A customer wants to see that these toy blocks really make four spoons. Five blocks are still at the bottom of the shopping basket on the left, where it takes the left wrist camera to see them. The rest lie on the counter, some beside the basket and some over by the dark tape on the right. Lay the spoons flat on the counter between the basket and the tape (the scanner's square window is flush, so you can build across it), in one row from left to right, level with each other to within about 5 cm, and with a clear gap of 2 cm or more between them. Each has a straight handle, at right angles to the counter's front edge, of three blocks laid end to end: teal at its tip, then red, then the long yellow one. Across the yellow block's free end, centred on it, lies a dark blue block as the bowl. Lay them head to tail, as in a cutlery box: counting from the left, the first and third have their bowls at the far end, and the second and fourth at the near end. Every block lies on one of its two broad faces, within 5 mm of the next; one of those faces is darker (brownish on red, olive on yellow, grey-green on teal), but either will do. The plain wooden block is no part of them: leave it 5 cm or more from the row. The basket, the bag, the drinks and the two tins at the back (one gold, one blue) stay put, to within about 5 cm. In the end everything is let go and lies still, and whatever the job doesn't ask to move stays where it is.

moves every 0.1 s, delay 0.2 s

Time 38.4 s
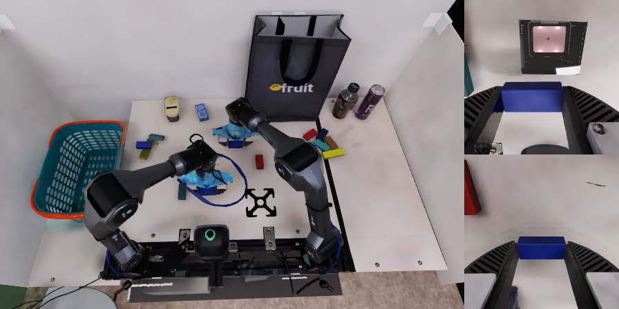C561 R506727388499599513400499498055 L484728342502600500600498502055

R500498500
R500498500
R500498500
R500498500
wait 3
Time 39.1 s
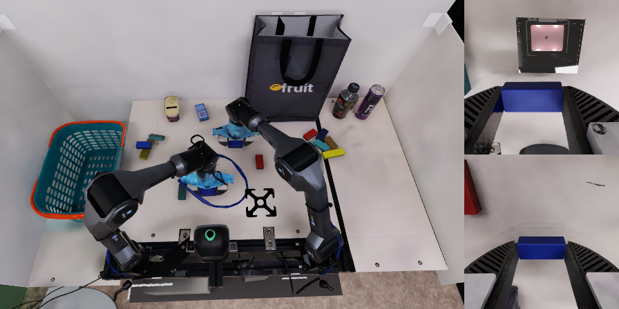C561 R505726388499599513400499498055 L484728341503600500600497502055

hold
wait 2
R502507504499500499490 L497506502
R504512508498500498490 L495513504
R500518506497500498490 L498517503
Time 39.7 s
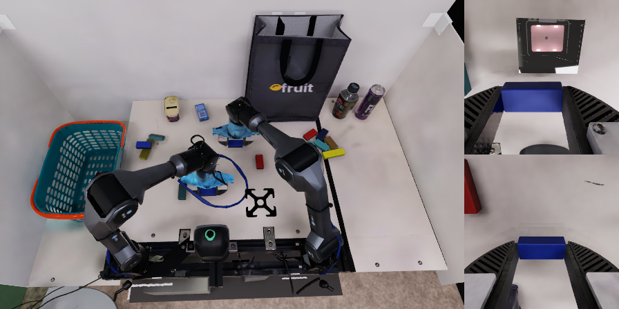C561 R505726388499599514400499498055 L484728341503600500600497501055

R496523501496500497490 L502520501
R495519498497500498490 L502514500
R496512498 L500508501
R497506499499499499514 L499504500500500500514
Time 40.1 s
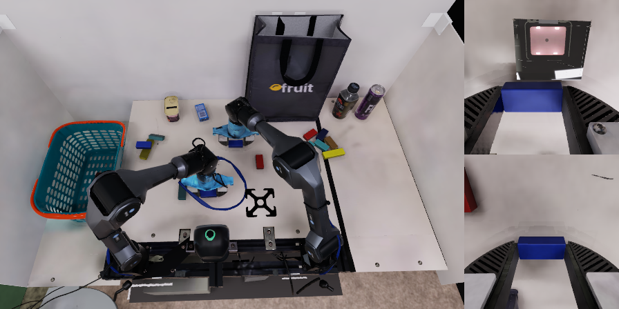C561 R506731390501599511400501499055 L484733342503600501600497502055

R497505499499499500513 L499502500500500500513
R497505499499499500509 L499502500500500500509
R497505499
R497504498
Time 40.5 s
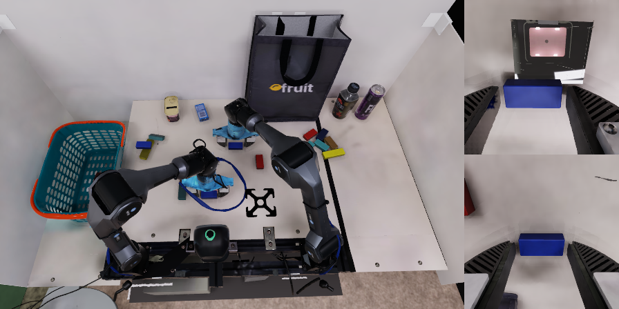C561 R506731390501599511400501499067 L484734342503600501600497502067

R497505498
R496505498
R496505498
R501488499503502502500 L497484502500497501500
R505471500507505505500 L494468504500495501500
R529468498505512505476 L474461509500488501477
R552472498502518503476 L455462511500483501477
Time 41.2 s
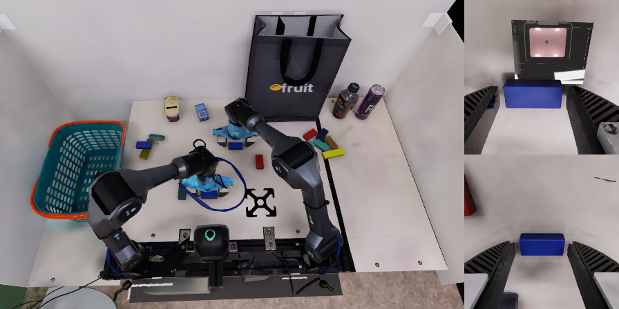C561 R506728389500599513400500501067 L484731342503600501600497503067

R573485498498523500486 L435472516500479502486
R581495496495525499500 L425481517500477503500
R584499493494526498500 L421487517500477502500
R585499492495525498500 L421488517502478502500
